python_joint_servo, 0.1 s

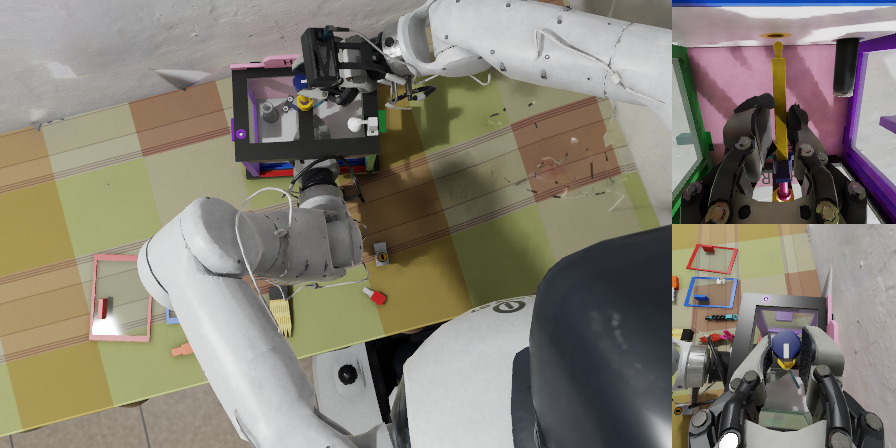R joints 26 -85 -45 -70 17 -29 -3, 494 155 299, 10 86 -50, 99 -11 0, 25. L joints -2 -73 60 -98 112 -31 -68, 483 159 88, 90 -8 -43, 10 99 3, 10. Camera 209 171 1185, 8 -1 -100, -25 -97 -1
right.servo_j([0.462, -1.491, -0.777, -1.229, 0.290, -0.515, -0.049])
right.gripper.move(0.025)
left.servo_j([-0.034, -1.274, 1.052, -1.706, 1.962, -0.542, -1.189])
left.gripper.move(0.010)

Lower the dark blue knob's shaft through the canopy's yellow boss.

right.servo_j([0.448, -1.495, -0.778, -1.208, 0.291, -0.540, -0.048])
right.gripper.move(0.000)
left.servo_j([-0.024, -1.277, 1.049, -1.697, 1.965, -0.541, -1.189])
left.gripper.move(0.000)
